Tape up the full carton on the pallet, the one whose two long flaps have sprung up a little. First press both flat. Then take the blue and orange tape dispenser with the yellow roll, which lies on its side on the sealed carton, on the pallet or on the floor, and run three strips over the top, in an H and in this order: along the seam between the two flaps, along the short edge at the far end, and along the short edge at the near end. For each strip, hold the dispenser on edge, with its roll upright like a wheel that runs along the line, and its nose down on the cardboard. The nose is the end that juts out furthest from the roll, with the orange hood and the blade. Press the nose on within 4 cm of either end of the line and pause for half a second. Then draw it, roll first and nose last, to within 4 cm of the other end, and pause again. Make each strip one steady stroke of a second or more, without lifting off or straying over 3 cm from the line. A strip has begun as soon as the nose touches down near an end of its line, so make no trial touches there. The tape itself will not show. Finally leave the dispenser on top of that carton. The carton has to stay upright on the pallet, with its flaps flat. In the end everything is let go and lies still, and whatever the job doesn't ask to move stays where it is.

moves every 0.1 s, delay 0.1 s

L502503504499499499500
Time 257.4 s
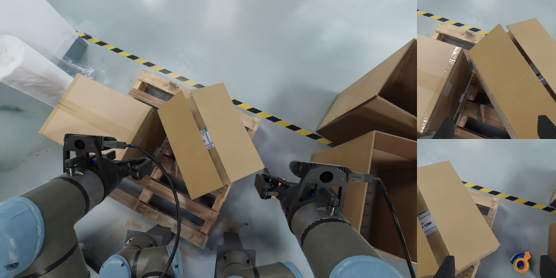C576 R539625257505588548599501488087 L442626269504589545600500491088

L507510513496497497500
L515522527492494495500
L525535540489490494500
L535550548486487493500
L545564550484485494500
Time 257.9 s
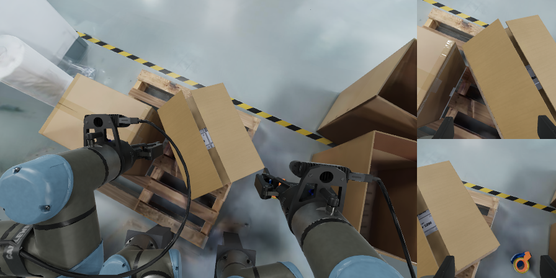C576 R539625257505588548599501488087 L449635279506593536600493500088

L553576547482484495500
L559585540482483498500
L561590531483483500500
L559589521485485503500
L552581512487487504500
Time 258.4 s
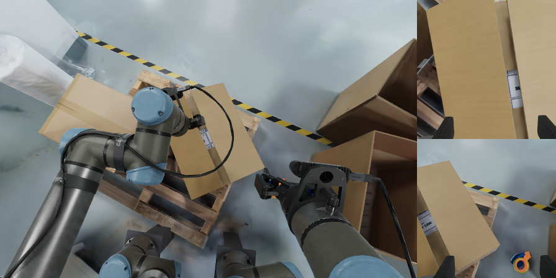C576 R539625257505588548599501488087 L473672298505599511596492528088

L540565505490490504500
L525542501494494502500
L511518500498498501500
L503504500
hold
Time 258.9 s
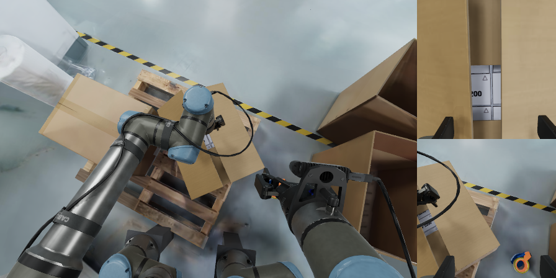C576 R539625257505588548599501488087 L487693300500600500592500539088

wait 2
L501513501
L501541502
L501566501
L500562498
L499534498
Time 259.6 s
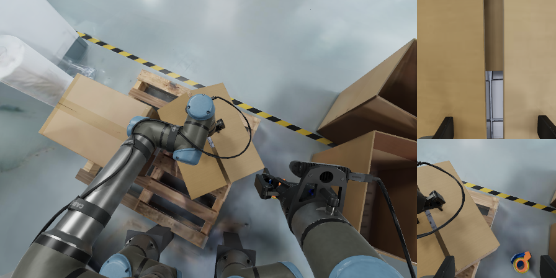C576 R539625257505588548599501488087 L487708300500600500592500539088

L500510499
L500501500
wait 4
L500502500
L500503500
L500502500
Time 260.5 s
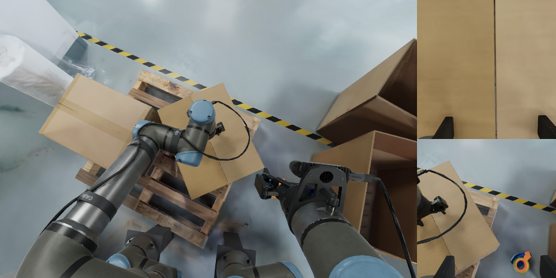C576 R539625257505588548599501488087 L487714300500600500592500539088

L500502500
L500502500
L500503500
L500502499
L500502499
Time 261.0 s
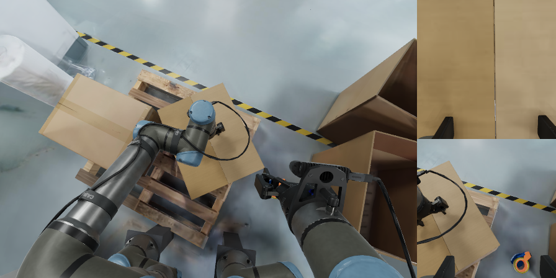C576 R539625257505588548599501488087 L487715300500600500592500539088

L500503499
L500503500
L500502500
L500500500
hold
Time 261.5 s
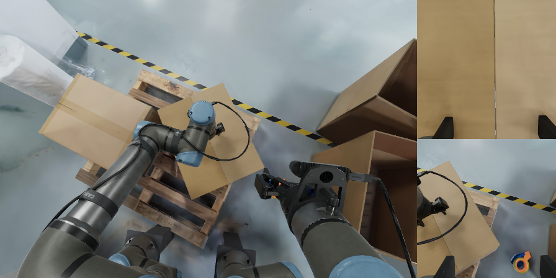C576 R539625257505588548599501488087 L487715300500600500592500539088

L500499500
hold
L500484500
L500469500
L505452495503500493500
L510447489506500486500
L513443484508500481500
L513443484509500482500
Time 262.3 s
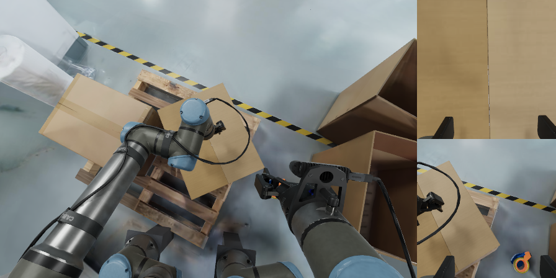C576 R539625257505588548599501488087 L489699297510599504592489539088

L513443484509500482500
L513443484508500482500
L513443485508500481500
L513444485508500481500
L513444484508500481500
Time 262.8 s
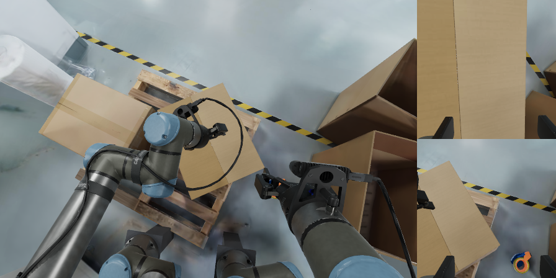C576 R539625257505588548599501488087 L496674290538591516584458535088

L513443484508500482500
L510453487507500485500
L507463490505500488500
L503482495502500494500
L501492498
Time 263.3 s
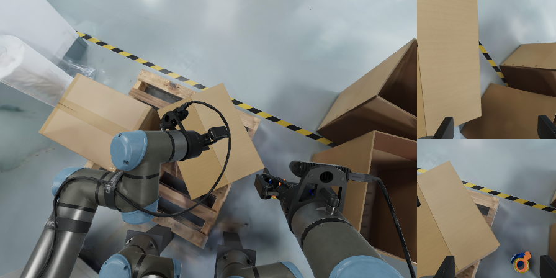C576 R539625257505588548599501488087 L500653284559577525571436530088

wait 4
R501503503500501500500
R504514512498504501500
R510530525496508502500
R517549537494513504500
R525566543493517505500
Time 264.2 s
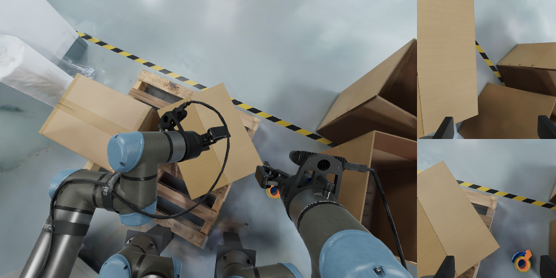C576 R541631263506589545598503481087 L500652284559577525571436530088

R534584544492521506500
R543600539491523506500
R551614529490525507500
R556625515490527508500
R559632497490529508500
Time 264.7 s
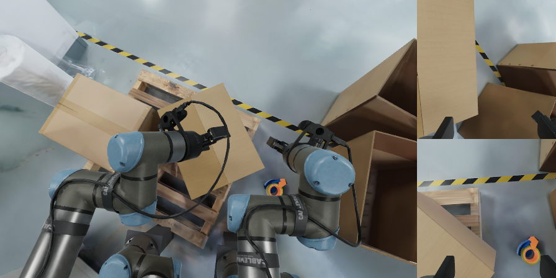C576 R559673280510595530586507449087 L500652284559577525571436530088

R558634479490529508500
R553631462490529508500
R545624448490528508500
R536612439491526508500
R526598435492524507500
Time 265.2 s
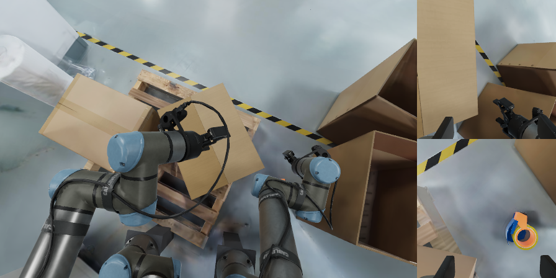C576 R583732266507599511553505416087 L500652284559577525571436530088

R517582437493521506500
R509565444494518505500
R505547456496513504500
R501528472498508502500
R500512487499503501500
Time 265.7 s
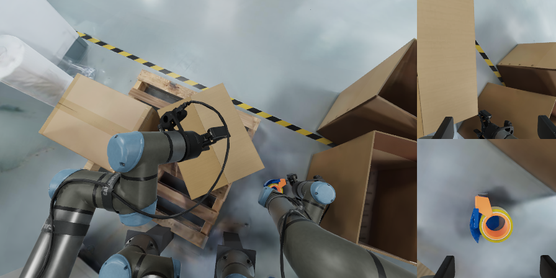C576 R589763242500600501527500404087 L500652284559577525571436530088

R500503497
hold
hold
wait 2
R501506503
R506520511
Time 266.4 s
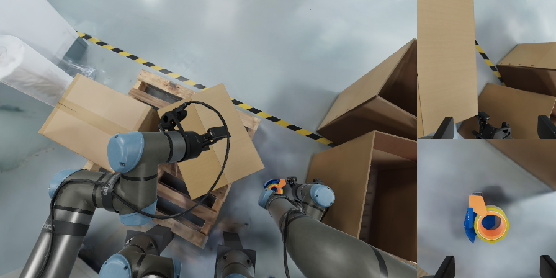C576 R589765240500600500526500403087 L500652284559577525571436530088

R512541521500501500500
R516562527
R516577526500502500500
R514584521
R510582514500502500500
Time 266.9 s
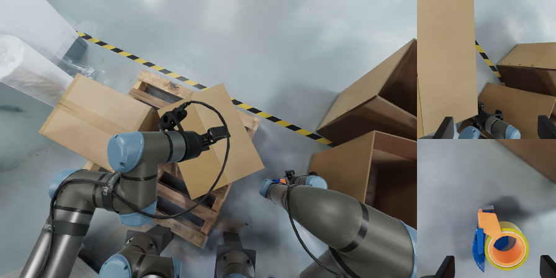C576 R595789250500600500524500403087 L500652284559577525571436530088

R506571507
R502548503
R501522500
R500505500
hold
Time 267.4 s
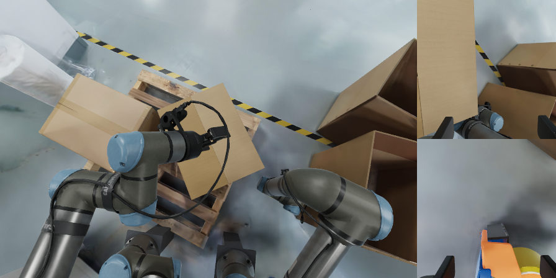C576 R597812252500600500523500403087 L500652284559577525571436530088

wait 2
R500505498
R500511496
R500511497
R500511499500500500489
R500512500500500500489
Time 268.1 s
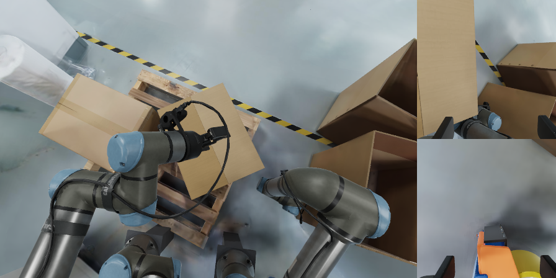C576 R597815251500600500523500403087 L500652284559577525571436530088

R500515500500500500490
R499514500500500500493
R499513500500500500494
R498511500500500500489
R498508500500500500495
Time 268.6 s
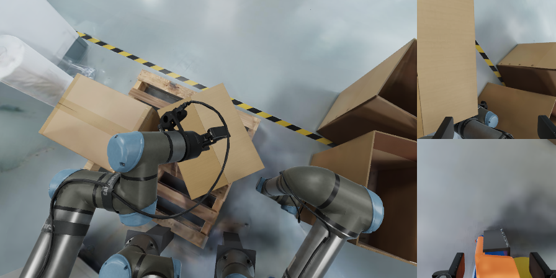C576 R597821251500600500523500403070 L500652284559577525571436530088

R499504500500500500460
R500501500500500500460
R500500500500500500460
R500500499500500500460
R500500499500500500460
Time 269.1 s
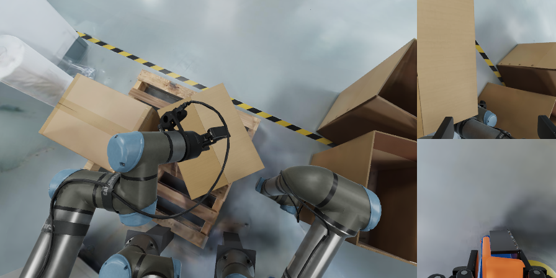C576 R597823251500600500523500403041 L500652284559577525571436530088

R500500500500500500460
R500500500500500500460
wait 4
R500488500
R500476500
R501454501
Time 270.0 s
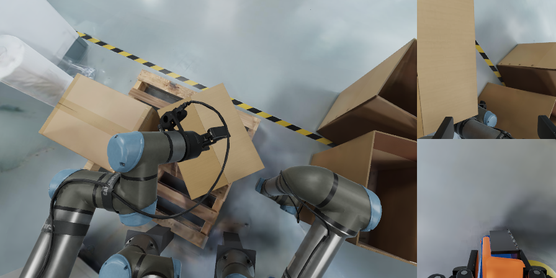C576 R596821251500600500523500403041 L500652284559577525571436530088

R501441502
R501432502
R501432501
R501432501
R501432501
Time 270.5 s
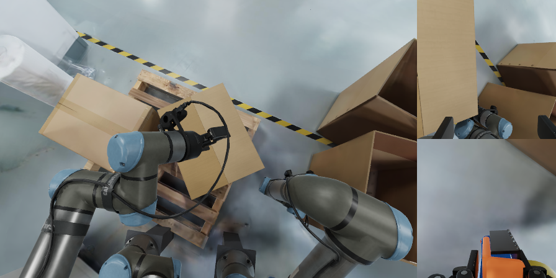C576 R596795251499600500523500403041 L500652284559577525571436530088

R501433502
R501433502
R501432501
R501432501
R500432501
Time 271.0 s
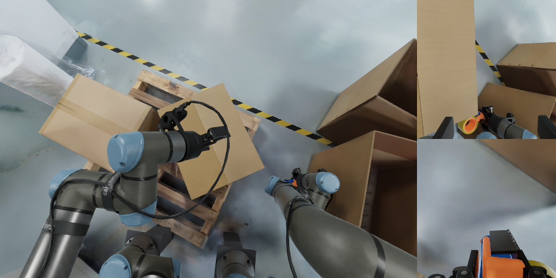C576 R597765251499600500523500403041 L500652284559577525571436530088

R500433501
R500432500
R501432501
R501432501
R501433501
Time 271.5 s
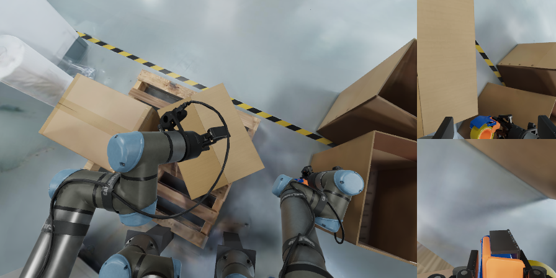C576 R596735251499600500523500403041 L500652284559577525571436530088

R501432501
R501432501
R501444501
R500456501
R500477501
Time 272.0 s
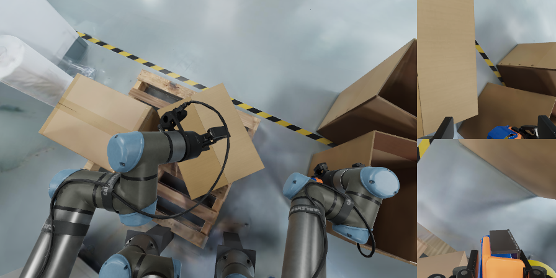C576 R597707251499600500523500403041 L500652284559577525571436530088

R500489501
hold
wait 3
R496499505500499502490
R482497518499495506490
R462494537498491513490
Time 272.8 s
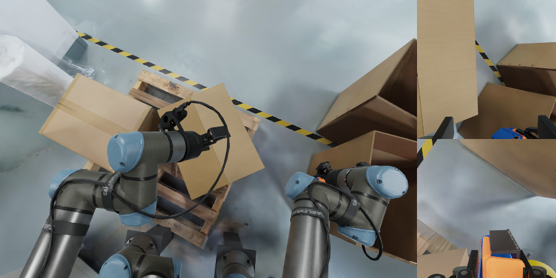C576 R596703252498600500524500403041 L500652284559577525571436530088

R440489554497487520490
R423484564496485526490
R409477568495484529490
R399471567493485530490
R395465563492486530490
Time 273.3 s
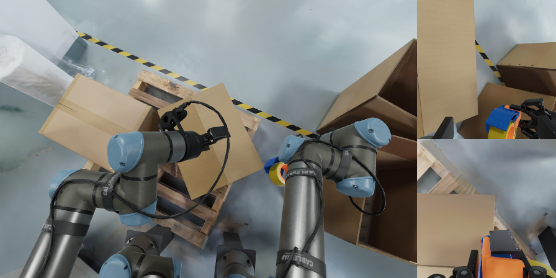C576 R564696278464593490542507410041 L500652284559577525571436530088

R396462556492488529490
R404461548493491527490
R417465539493494522490
R436472530494496517490
R459483518496497510490
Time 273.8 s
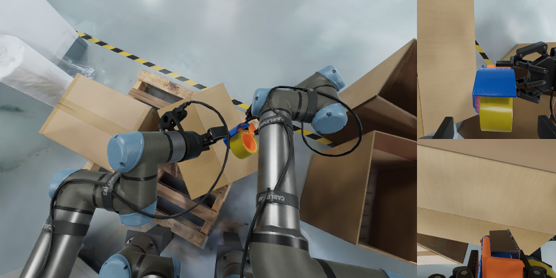C576 R521680300433569473551516416041 L500652284559577525571436530088

R482492508498499505490
R496498502
hold
hold
hold
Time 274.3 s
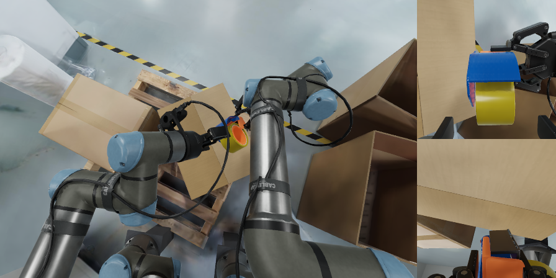C576 R514676304429564470551517416041 L500652284559577525571436530088

R488485496
R467456486502499500490
R458444480
R473461485
R492488495
hold
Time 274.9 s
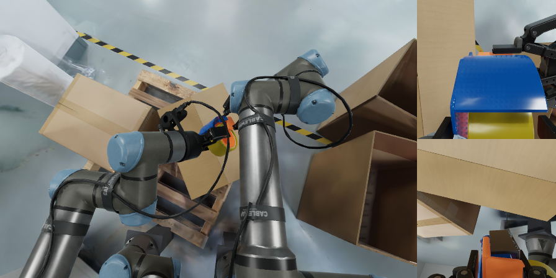C576 R503662299429564470552519417041 L500652284559577525571436530088

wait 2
R500499499
R499498499
R499497499
R498496499
R498496498
R498496499
R499497499
R498497499500499500490
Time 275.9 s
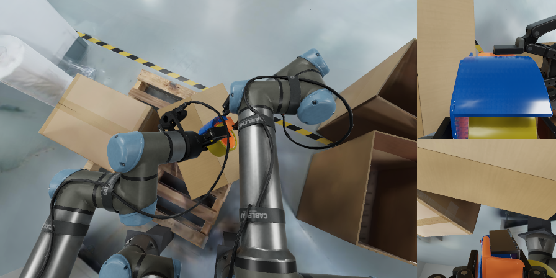C576 R503661298429564470552519417041 L500652284559577525571436530088

R498497499
R498497499
hold
hold
L500500500500500500460
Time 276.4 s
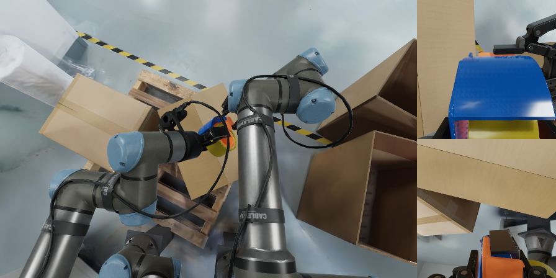C576 R502660298429564470553519417041 L500652284559577525571436530088

L500500500500500500460
L500500500500500500460
L500500500500500500460
L500500500500500500460
L500500500500500500460
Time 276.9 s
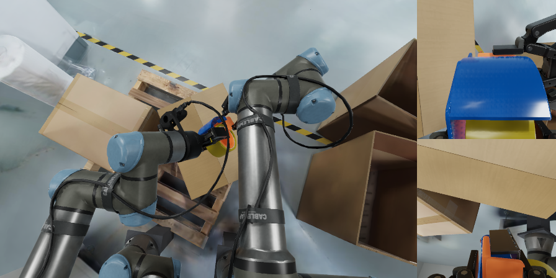C576 R502660298430564470553519417041 L501652284559576525571436530072

hold
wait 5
R500499500500500500540
R500499500500500500540
R500499500500500500540
R500500500500500500538 L500500500500500500460
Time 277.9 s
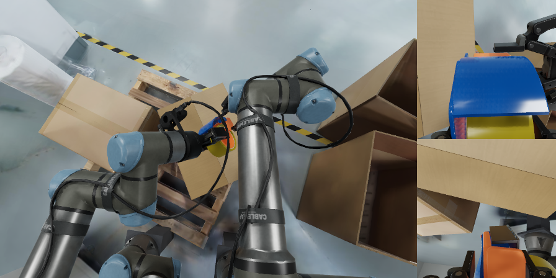C576 R502660298430564470553519417055 L500652284559577525571436530070

R500500500500500500526 L500500500500500500460
R500500500500500500514 L500501500500499500460
hold
hold
hold
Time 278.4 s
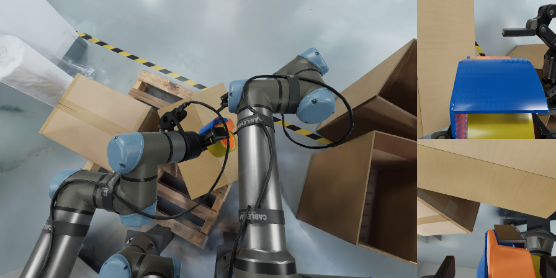C576 R502660298430564470553519417087 L500652284559576526570435530070

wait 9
R514495506502503500500
R550479518508510499500
R599458530515520496500
R638440529520527493500
R598457516514519495500
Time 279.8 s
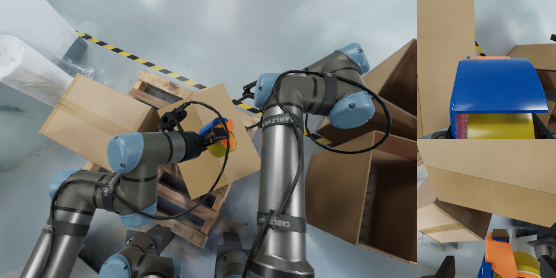C576 R524650305428569489540528413087 L500652284559576526570436530070

R599456504514518494500
R594457496512518493500
R599454493513519493500
R546478494506509496500
R512495498
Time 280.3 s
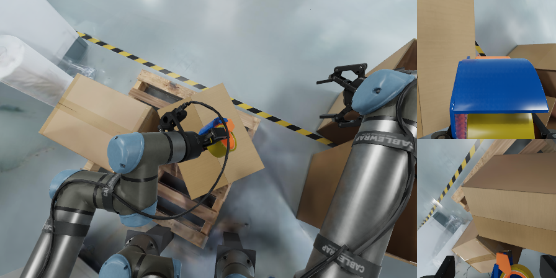C576 R568630306437574524517543412087 L501652284559576526570436530070

hold
hold
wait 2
L498503504500500502490
L492512516500499506490
L484525533499498513490
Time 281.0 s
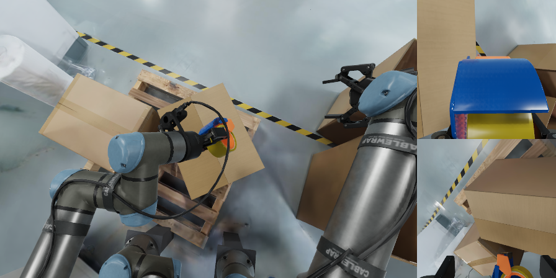C576 R569630306438574525517544412087 L500653284558577526571437530070

L476538548499496519490
L470547559499496524490
L465553564499495527490
L462555567499496529490
L462555563499496529490
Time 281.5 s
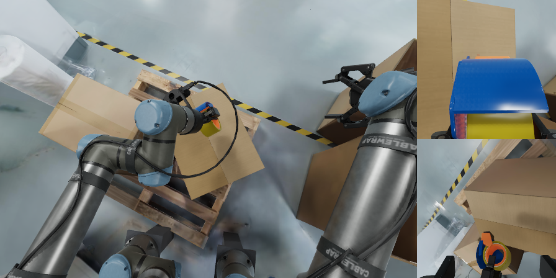C576 R569630306438574525517544412087 L488672308528592527586464536070

L465550558500497527490
L470543548500498524490
L477532537501499519490
L485520523500499512490
L494508511501500505490
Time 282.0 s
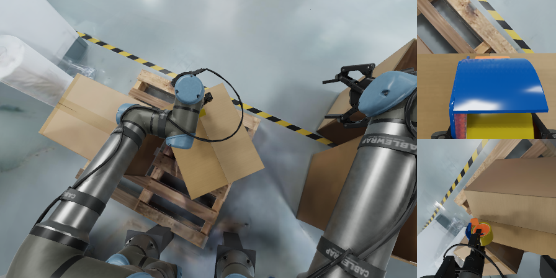C576 R569630306438574525517544412087 L474692330491596527592498540070

L498501504
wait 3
L499500500
L499501500
L500502500
L500502500
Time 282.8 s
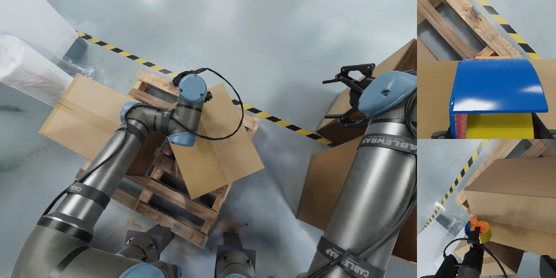C576 R569630306438574525517544412087 L473694331489596527592500539070

L500503500
L500504500
L500504500
L500504500
L500503500
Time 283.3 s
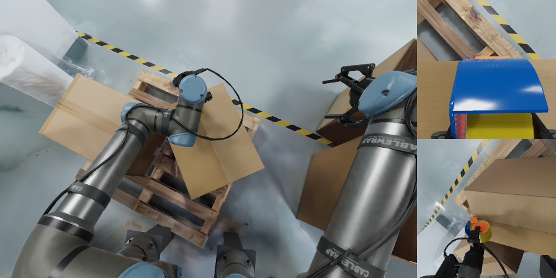C576 R569630306438574525517544412087 L473695332489595527592500539070

L500504500
L500504500
L500504500
L500503500
L500504500
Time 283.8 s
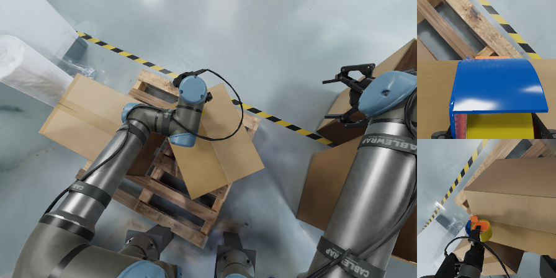C576 R569630306438574525517544412087 L473696332489595527592500539070

L500504500
L500504500
L499504500
L499504500
L500500500
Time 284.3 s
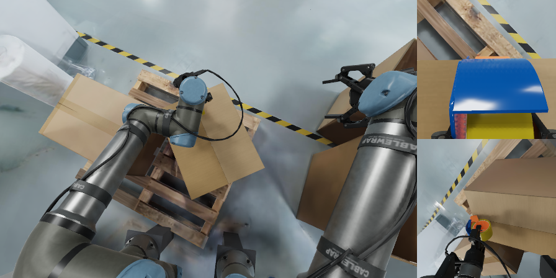C576 R569630306438574525517544412087 L473696332489595528592500539070

hold
L500499499
hold
L500500499
L500501499499500499490
hold
L501502499498500499490
